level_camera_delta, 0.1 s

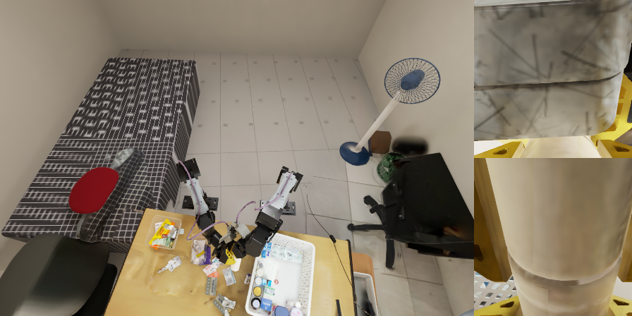R -5 1027 151, 74 -7 -67, -58 -58 -57, 35. L 7 991 175, -54 80 -25, 60 58 55, 36. Camera 1269, 0 84 54, 100 0 0

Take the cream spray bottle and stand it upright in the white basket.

R500500500500500500540 L501503500501498499496
